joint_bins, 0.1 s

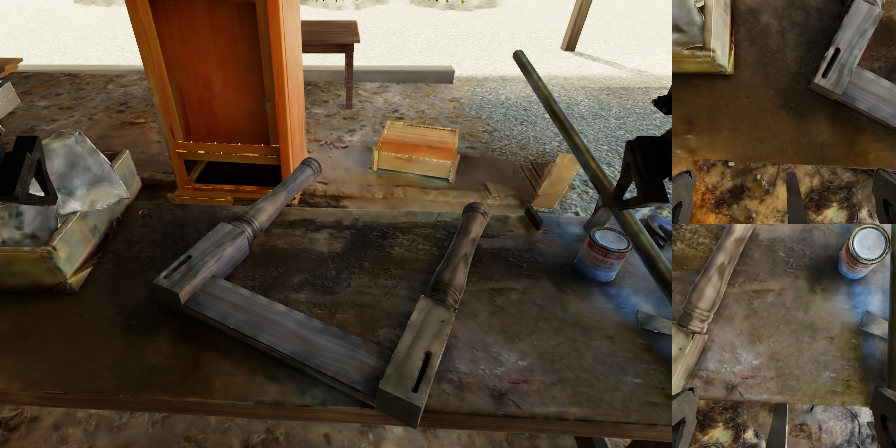R joints -14 74 90 -78 -7 -11, 276 -356 299, 47 1 -88, -2 -100 -2, 90. L joints 13 74 91 -78 6 11, 276 353 305, 48 0 -88, 0 -100 0, 90. Camera -82 1 555, 78 -1 -63, -1 -100 0

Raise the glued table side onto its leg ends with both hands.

135 130 127 129 133 136 255 123 132 128 131 127 126 255
